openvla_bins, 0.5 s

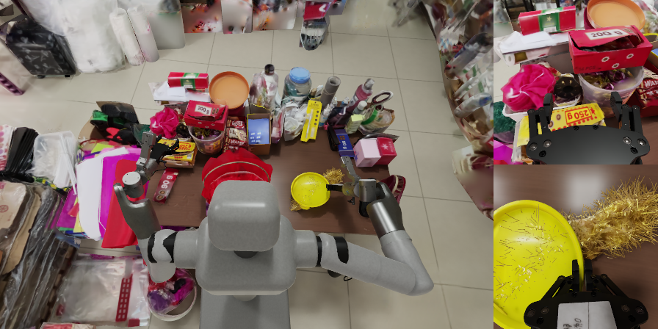R 376 98 1281, -28 -1 96, 96 -3 28, 6. L -323 -99 1153, 28 -68 67, 96 27 -13, 70. Camera 1239, 1 -47 -88

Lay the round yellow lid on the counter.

127 114 101 128 128 128 0 128 128 128 128 128 128 255
